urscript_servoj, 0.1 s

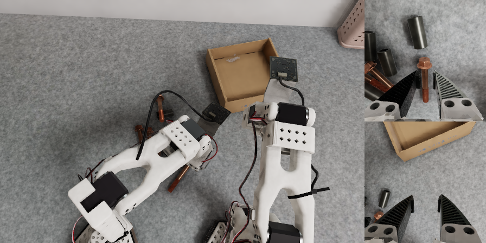R joints 5 -25 20 77 -87, 184 -153 117, 33 -4 -94, -15 -99 -1, 30. L joints 40 7 15 66 -76, 136 -38 43, 2 -3 -100, -58 -82 1, 16. Camera -2 -6 557, 40 -2 -92, 1 -100 2
servoj([0.0935, -0.4406, 0.3501, 1.3497, -1.5241]) # right
rq_move(186) # right
servoj([0.6998, 0.1150, 0.2619, 1.1570, -1.3305]) # left
rq_move(219) # left

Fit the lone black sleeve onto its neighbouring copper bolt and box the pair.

servoj([0.6992, 0.1309, 0.3138, 1.1189, -1.3323]) # left
rq_move(220) # left
